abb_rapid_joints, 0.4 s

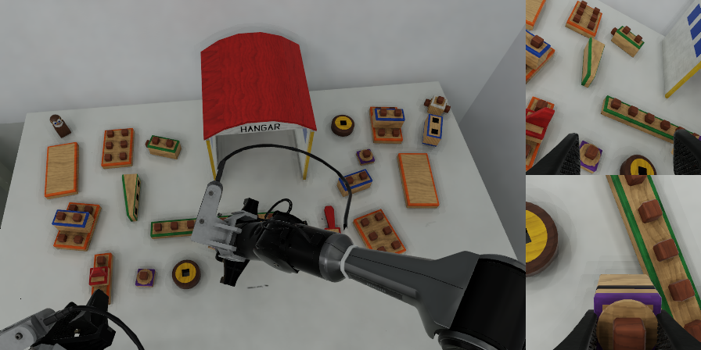R joints 49 111 -71 -5 22 -17, 310 71 70, 36 39 -85, 90 -37 22, 31. L joints -5 15 -9 -12 22 -19, 188 264 188, 90 -11 -43, 12 -87 48, 50. Camera 31 36 772, 50 -6 -86, -11 -99 0
T_ROB_R: MoveAbsJ [49.1,111.0,-71.5,-4.9,21.8,-17.1], vmax, fine, tool0;
T_ROB_R: g_MoveTo 30.8;
T_ROB_L: MoveAbsJ [-4.7,15.2,-9.3,-12.0,21.9,-19.0], vmax, fine, tool0;
T_ROB_L: g_MoveTo 49.9;

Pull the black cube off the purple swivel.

T_ROB_R: MoveAbsJ [49.4,106.8,-59.8,-10.9,-5.0,-22.5], vmax, fine, tool0;
T_ROB_R: g_MoveTo 0.0;
T_ROB_L: MoveAbsJ [-8.0,24.6,-17.0,-21.3,26.1,-29.9], vmax, fine, tool0;
